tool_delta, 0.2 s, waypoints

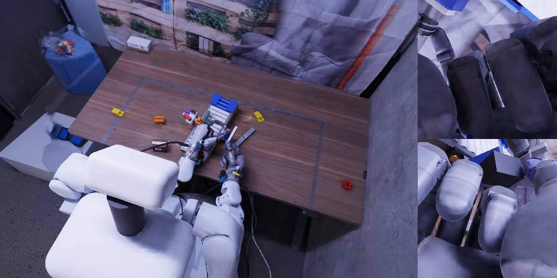R 84 1088 635, -44 -20 87, -33 -87 -37, 13, tips -45 -153 236, -44 -174 237, -19 -136 143, 4 -133 146, 21 -137 140. L 71 1085 705, 92 27 27, -23 -16 96, 14, tips -77 154 213, -77 177 215, -35 142 113, -14 142 110, 7 145 107. Camera 1221, 0 86 51, 100 0 0

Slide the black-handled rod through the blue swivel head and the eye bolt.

R500500500499500501487t500500500i500500500m500500500 L503501500499501499486t500500500i500500500m500500500
